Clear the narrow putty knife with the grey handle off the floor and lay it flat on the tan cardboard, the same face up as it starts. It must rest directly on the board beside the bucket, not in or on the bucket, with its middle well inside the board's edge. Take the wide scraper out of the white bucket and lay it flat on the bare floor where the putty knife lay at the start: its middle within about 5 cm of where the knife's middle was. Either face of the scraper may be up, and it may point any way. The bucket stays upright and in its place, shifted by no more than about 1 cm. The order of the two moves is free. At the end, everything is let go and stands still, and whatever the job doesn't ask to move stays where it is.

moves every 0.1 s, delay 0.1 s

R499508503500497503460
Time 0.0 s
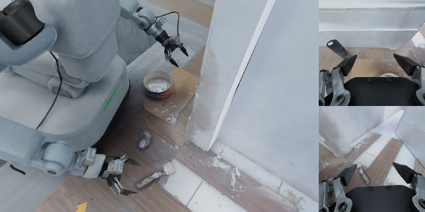C554 R486709317581558494494498400102e351617333 L539708474567558454443500418101e411625534

R499516505500493505460
R499531509500487510460
R497544512499482515479
R498551513497479517491
R498554514497478517500
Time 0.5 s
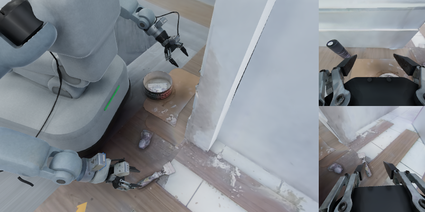C554 R485727323566574513521498402054e360619322 L539708474567558454443500418101e411625534

R499552514496480516500
R499549512494481515500
R501535510496486510500
R503522506497491506500
R502511503499496504500
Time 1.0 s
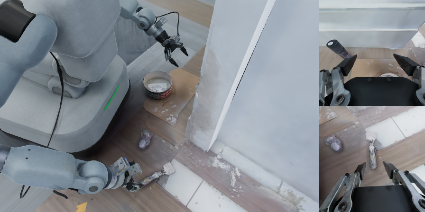C554 R483748329541588523549500413054e377628311 L539708474567558454443500418101e411625534

R502503501
hold
hold
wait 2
R504508503
R507515505
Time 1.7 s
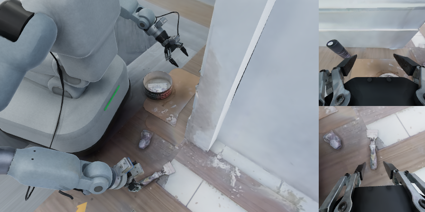C554 R484750330540589523550501413054e380631312 L539708474567558454443500418101e411625534

R509521506
R510521505
R508518504
R507514503
R505512502
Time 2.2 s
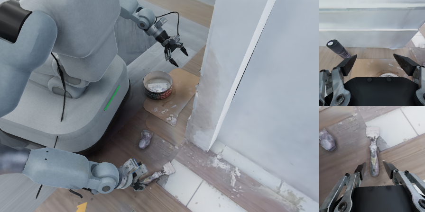C554 R488759333540589524550501413054e384638315 L539708474567558454443500418101e411625534

R503507501
R502506501
R503506501
R503506502
R503506502
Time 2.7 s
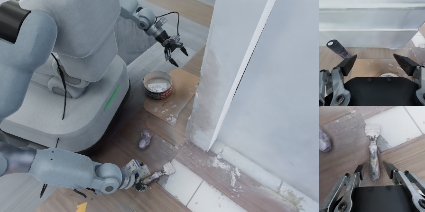C554 R490763333540589524550501413054e386641317 L539708474567558454443500418101e411625534

R503507502
R503506502
R502503500500499500460
R501501500500499499460
R500500499499500499460
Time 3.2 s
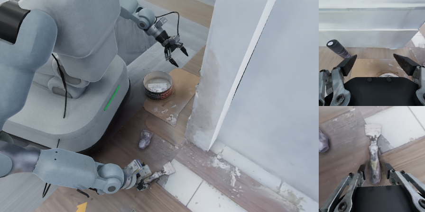C554 R491765334540588524550501414030e388643318 L539708474567558454443500418101e411625534

R499501499499500500471
R499501500500500501471
R499500499500500501471
hold
hold
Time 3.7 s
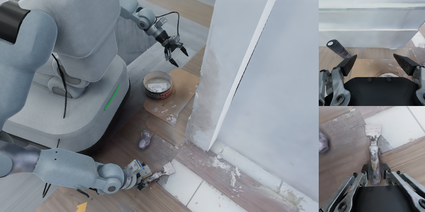C554 R491765334540588524550501414030e387642317 L539708474567558454443500418101e411625534

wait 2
R500492502
R500484504
R504467513500498499490
R505455520500497498490
R509461541501494498490
R509473558501491499490
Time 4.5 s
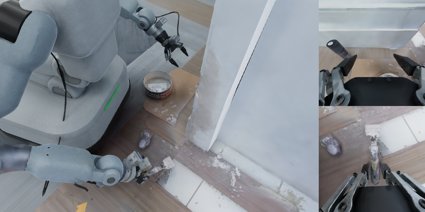C554 R491751341538589524553500415030e385639316 L539708474567558454443500418101e411625534

R510483570502490499490
R512488570502490498490
R512491570501490498490
R512492569501490499490
R515492569502491499490
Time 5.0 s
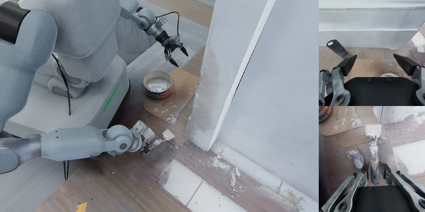C554 R495747374533589531567500426030e389648324 L539708474567558454443500418101e411625534

R517493568501491499490
R520495568501491499490
R522498567501493499490e501544597
R523502566502496501490e512534588
R524503565503495501490
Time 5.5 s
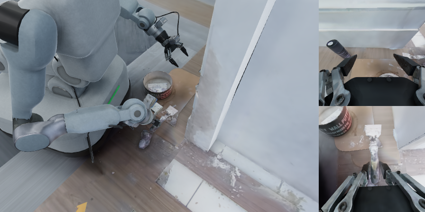C554 R505746408529589535578500437030e399664350 L539708474567558454443500418101e411625534

R529504558501495500490
R529504560501494500490e538512544
R524516555502495500490
R521530544500495500490
R511535525499497501490
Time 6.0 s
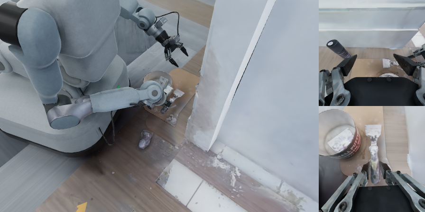C554 R518753435526588539583500444030e413670371 L539708474567558454443500418101e411625534

R506531513
R502524505e512501498
R502515504
R503506502
R502501502
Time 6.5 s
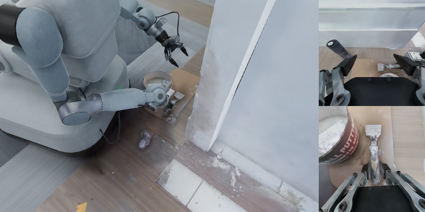C554 R519764438525589538583500445030e420671375 L539708474567558454443500418101e411625534

R503498503
R503497503
R503497502
R503497502
R502498502
R502498501
R501499501
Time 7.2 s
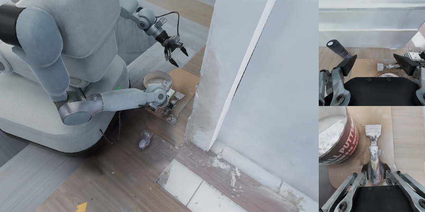C554 R520763438525589539583500445030e420671375 L539708474567558454443500418101e411625534

hold
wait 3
R500500500500499500522
R500500500500499500522
R500500499500500500519
R498501499500500500507
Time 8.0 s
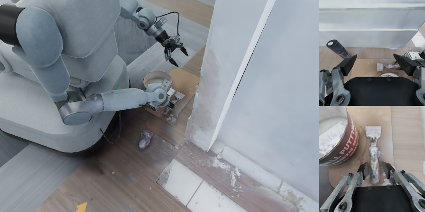C554 R521763439526588539584500445049e420671373 L539708474567558454443500418101e411625534

R496493496e499500485
R494486492e497500480
R494470485
R491456483
R482450473501502499500
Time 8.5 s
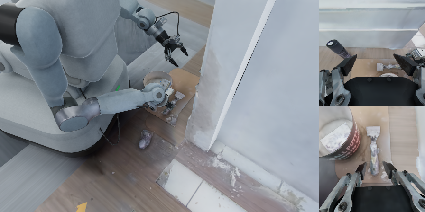C554 R516753433525589538584500446050e413670367 L539708474567558454443500418101e411625534

R475449465502505498500
R465463454503509498500
R460475448503510498500
R456486445503511498500 L496504499501498502460
R456489445503512497500e430466502 L491508498502496504460
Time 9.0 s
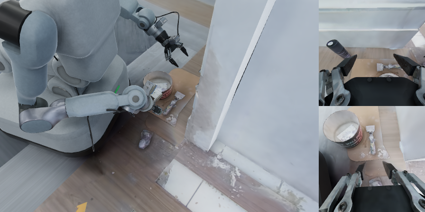C554 R499736411533586539576500435050e386661364 L539709474567559455444500417092e410626533

R454492443502512498500e434461506 L482513493504492507460
R454492442502513498500 L476518492506489510460
R457492438502513498500 L468523486505486514467
R458493437502512498500 L465527485506484516480
R462494433500512498500 L463528481505483517493
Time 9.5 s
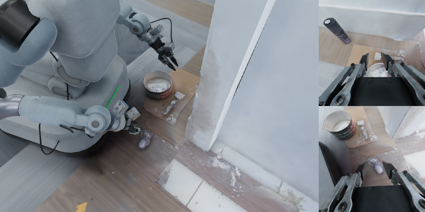C554 R478731382547581536560501420050e358643365 L525721473560577479465501406030e404630524

R463495432500512498500e471462494 L463528480503482517500e491524463
R467494432501512498500e477467492 L464528482502482517500e508520486
R467496430500511499500 L464529483502484518500
R469495430500511498500 L470526486501487516500
R469495430500512498500 L476522488500489513500e519516500
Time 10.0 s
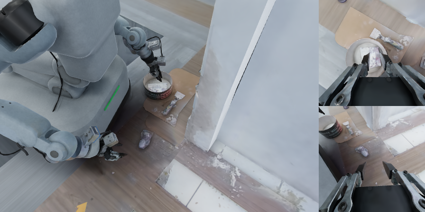C554 R463726349558577528542500409050e347628364 L506736466535594499498500400029e405640514

R471497437500511499500 L483515493500493509500e513511499
R475497444500509499500e496490492 L489510495500496505500
R482498460500506499500e497492491 L495505498500497502500
R486500473500504500500 L498503498e513500514
R492501489 Le515499517
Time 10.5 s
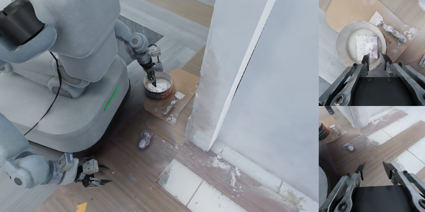C554 R454724325564574520529500404050e345624362 L500741464526597501507499400029e409644514

R496501496
hold
hold
hold
hold
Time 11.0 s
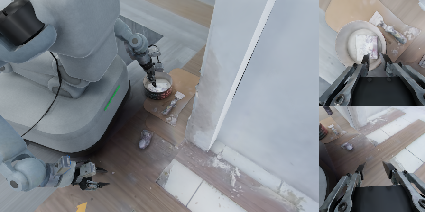C554 R453724324564575519528500404050e345623362 L500741464526597501506500400029e413644518

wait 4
L503514499
L506527498
L504523499e524507512
L504519500e528504517
L505518500
L503518499
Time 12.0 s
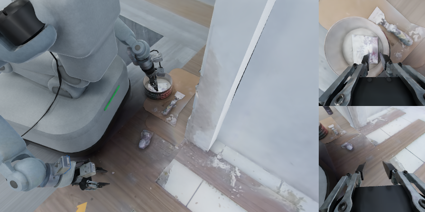C554 R453724324564575519528500404050e345623362 L503752463526597501506500400029e421647521

L503515499e520503509
L503512499e523502512
L502508501
L500507499
L501507499
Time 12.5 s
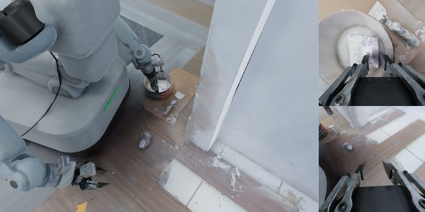C554 R453724324564575519528500404050e345623362 L504757463526597502506500400029e428648524

L502506500e515500507
L502505499e516499509
L502504501
L500503499500501500471
L498503500500501501471
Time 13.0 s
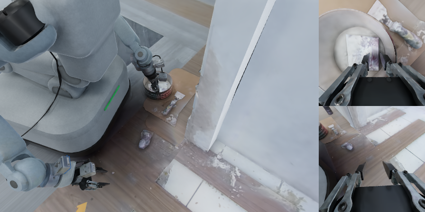C554 R453724324564575519528500404050e345623362 L505759463527596501506499400020e432648525

L497503501501500501480
L497503502501500501480
L497503502500500501480
L497502502
L497501502
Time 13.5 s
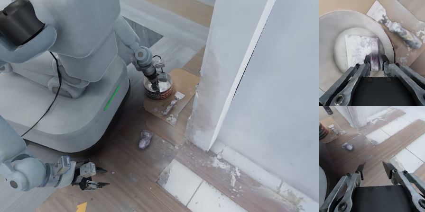C554 R453724324564575519528500404050e345623362 L505759463526596501506500400020e433648525

L497501502
L497501502e505498504
L497501502e505498504
L497501501
L498501501
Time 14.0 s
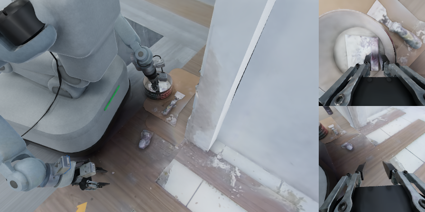C554 R453724324564575519528500404050e345623362 L505759463526597501506499400020e433647527

L498501501
L498501500
L498501500
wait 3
L500493502
L500484504
L504471503
L506462500
L506455497e507485518
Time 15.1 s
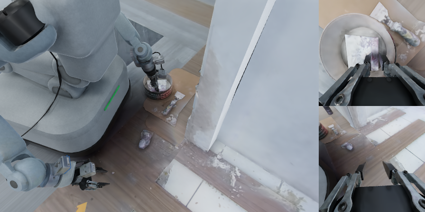C554 R453724324564575519528500404050e345623362 L504751465524597502506501400020e434645530

L505451495e511484520
L504459473499511497490
L500469451498520497490
L497483437497524498490
L498492434498526497490e544521488
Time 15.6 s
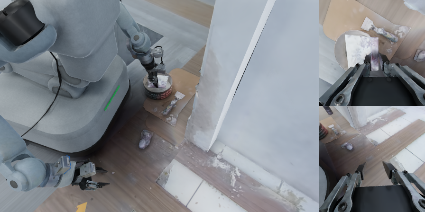C554 R453724324564575519528500404050e345623362 L502735451526597496482501402020e442644532

L496498432498526498490e550522484
L497499435499527498490
L497499434498527498490
L496500434497526498490e571512474
L498501435497526497490
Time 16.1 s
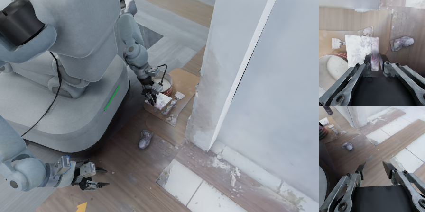C554 R453724324564575519528500404050e345623362 L497736418522596482439499421020e466653519

L499502436498527496490
L497505436497527497490e583493454
L499505437497528497490e580486448
L501508440497527496490
L499509438496527497490
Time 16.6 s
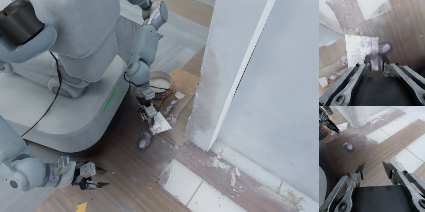C554 R453724324564575519528500404050e345623362 L493739385513594468409499460020e502651496

L498511441497526497490e549478437
L502511441497525496490e541475435
L501512440496525498490
L501514441496525498490
L504524453497520498490
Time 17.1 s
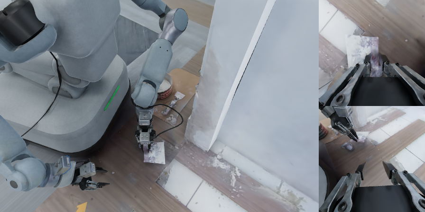C554 R453724324564575519528500404050e345623362 L487746354496591459400499507020e519643466

L505534464498515499490e499489448
L506533482499508499490e494497467
L508524491500504498490
L503517496
L498512494499502500490
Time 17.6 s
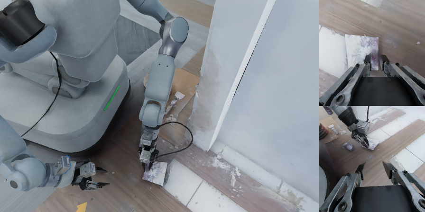C554 R452724324564575519528500404050e345623362 L489760345491591459402500522020e517641449

L498510494
L498510495
L497505497
L497500498
L498498498
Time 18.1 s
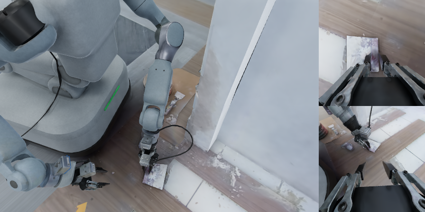C554 R452724324564575519528500404050e345623362 L488764343491590458403501523020e514644448

L498498498
L498498498
L498498498
L499499499
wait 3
L499499499499501501516
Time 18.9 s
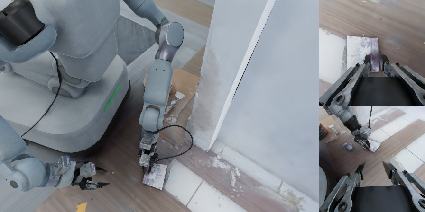C554 R452724324564575519528500404050e345623362 L488764343491590458403501523020e514644448

L500499499500501501516
L503493502500500499514
L503486504500500499505
L501472507
L502460508
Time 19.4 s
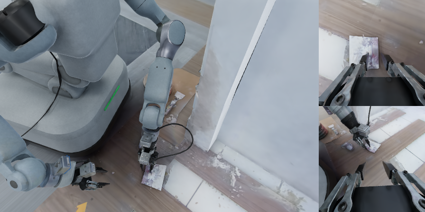C554 R452724324564575519528500404050e345623362 L488758345490590458403500524035e517642451

L502455508
L500454507
L499465505
L500475502
L499488502e510486498
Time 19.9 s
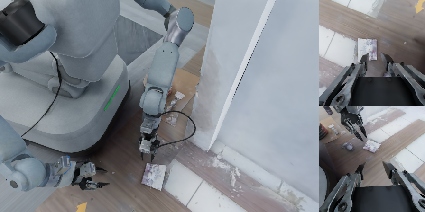C554 R452724324564575519528500404050e345623362 L489740349490590458403500524035e524636459

L500496500e508488495
hold
hold
hold
hold
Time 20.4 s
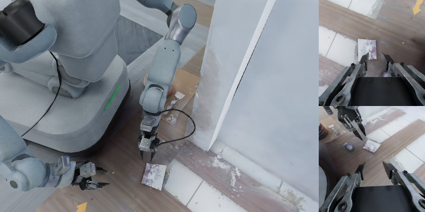C554 R452724324564575519528500404050e345623362 L489739349490590458403500524035e526633458

hold
hold
hold
hold
hold
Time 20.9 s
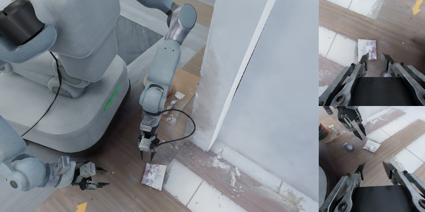C554 R452724324564575519528500404050e345623362 L489739349490590458403500524035e526633458

hold
hold
hold
hold
hold
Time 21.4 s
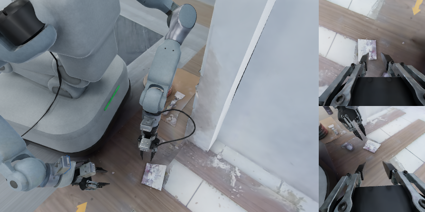C554 R452724324564575519528500404050e345623362 L489739349490590458403500524035e526633458

done
